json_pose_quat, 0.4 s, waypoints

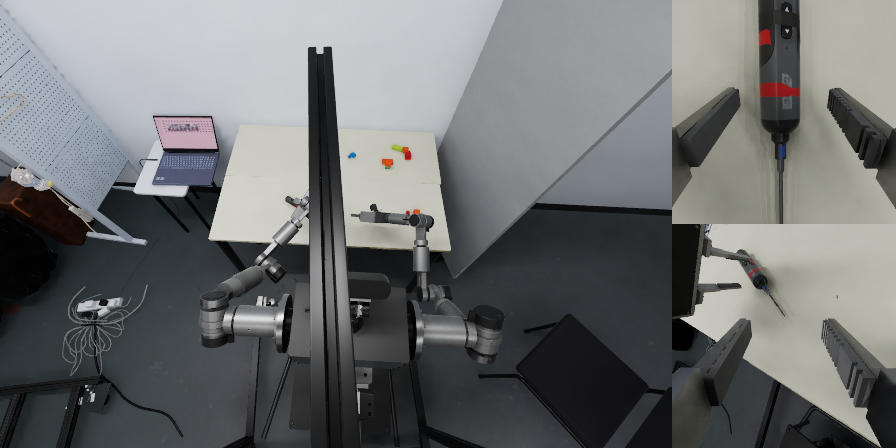R 541 -34 162, 40 68 -61, 35 -73 -58, 44. L 634 223 61, 46 12 -88, 80 -49 35, 56. Camera -159 28 1338, 48 2 -87, 5 -100 0
{"right": {"position": [0.541, -0.034, 0.162], "rotation": [0.353, -0.893, -0.094, -0.261], "gripper": 0.044}, "left": {"position": [0.634, 0.223, 0.061], "rotation": [0.068, 0.829, 0.501, 0.237], "gripper": 0.056}}

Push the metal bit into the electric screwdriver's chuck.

{"right": {"position": [0.538, -0.033, 0.158], "rotation": [0.352, -0.894, -0.095, -0.259], "gripper": 0.045}, "left": {"position": [0.620, 0.220, 0.084], "rotation": [0.068, 0.829, 0.502, 0.237], "gripper": 0.059}}
